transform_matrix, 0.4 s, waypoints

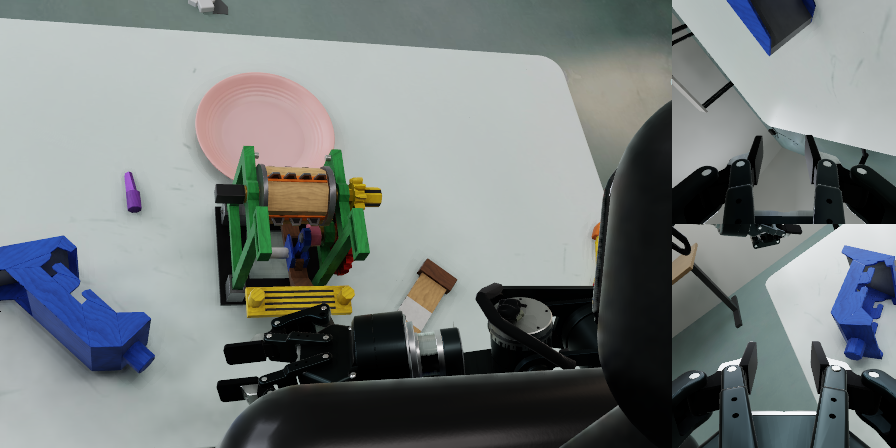R 183 88 191, 7 92 -38, 83 -27 -50, 45. L 310 418 158, 75 17 -63, -62 51 -60, 41. Camera 3 203 857, 42 -30 -85, -15 -95 27
right matrix: 0.558 0.827 0.067 0.183 0.282 -0.265 0.922 0.088 0.780 -0.496 -0.381 0.191; gripper: 0.045
left matrix: -0.220 -0.619 0.754 0.310 -0.846 0.506 0.169 0.418 -0.486 -0.601 -0.634 0.158; gripper: 0.041

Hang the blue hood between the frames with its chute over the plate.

right matrix: 0.856 0.486 0.177 0.238 0.116 -0.514 0.850 0.128 0.504 -0.707 -0.497 0.064; gripper: 0.046
left matrix: -0.216 -0.622 0.753 0.309 -0.847 0.503 0.172 0.419 -0.486 -0.600 -0.636 0.158; gripper: 0.042
